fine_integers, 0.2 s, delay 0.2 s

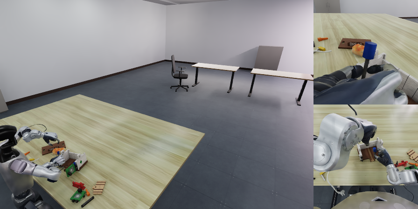R 259 -21 176, 42 88 -23, 91 -42 7, 5, tips -7 85 130, -4 104 128, -11 81 87, -26 81 86, -39 85 77. L 269 12 275, 3 -17 -99, 90 -44 10, 33, tips 1 73 135, 1 121 135, 12 82 88, 27 82 88, 40 85 79. Camera -206 -1270 1109, 76 50 -41, 55 -84 0
25933,-2097,17596,-17110,-11654,-14171,525,-650,8472,12982,-363,10416,12838,-1150,8074,8652,-2637,8135,8571,-3930,8487,7677,26905,1247,27531,25354,15749,-991,3322,107,7342,13472,66,12140,13468,1170,8175,8794,2678,8198,8805,4013,8550,7933

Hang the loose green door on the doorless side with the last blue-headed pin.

26708,-251,19536,-16252,-11383,-14988,0,-643,8448,12996,-362,10430,12845,-1148,8075,8645,-2635,8135,8566,-3930,8487,7676,26922,1245,27555,25288,15822,-978,3121,103,7334,13475,64,12147,13469,1169,8175,8794,2680,8197,8814,4012,8550,7928
